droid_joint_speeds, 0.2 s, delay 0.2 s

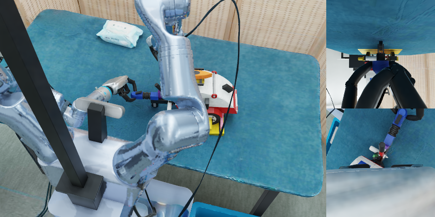R joints 130 -67 -36 -97 -25 18 3, 436 -56 225, -28 -9 -95, 77 57 -29, 34, tips -8 96 117, -25 122 142, -25 80 84, -39 82 69, -57 80 62. L joints -41 -115 -24 -92 31 74 41, 387 35 63, 17 -87 -46, 98 19 0, 27, tips 26 93 114, 56 115 139, 46 80 85, 53 84 62, 67 80 48. Camera -353 -277 1058, 57 15 -80, 27 -96 1

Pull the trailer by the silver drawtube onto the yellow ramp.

[0.31, -0.48, -0.12, 0.26, 0.04, -0.29, -0.11, 0.62, 0.000, 0.000, 0.000, 0.000, 0.000, 0.000, 0.000, 0.000, 0.000, 0.000, 0.000, 0.000, 0.000, 0.000, 0.000, 0.00, 0.00, 0.00, 0.00, 0.00, 0.00, 0.00, 1.00, 0.000, 0.000, 0.000, 0.000, 0.000, 0.000, 0.000, 0.000, 0.000, 0.000, 0.000, 0.000, 0.000, 0.000, 0.000]
